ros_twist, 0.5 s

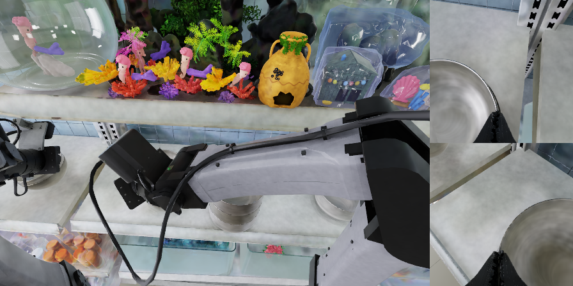R 237 153 148, 60 47 -64, 63 -77 3, 4. L 344 402 106, 72 3 -69, 5 -100 1, 2. Camera -83 -4 555, 73 -5 -68, -5 -100 2

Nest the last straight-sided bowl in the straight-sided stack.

right_twist: {linear: {x: -0.001, y: -0.001, z: -0.013}, angular: {x: 0.00, y: 0.00, z: 0.00}}
right_gripper: {position: 0.000}
left_twist: {linear: {x: -0.001, y: -0.002, z: 0.000}, angular: {x: 0.00, y: 0.01, z: 0.00}}
left_gripper: {position: 0.000}
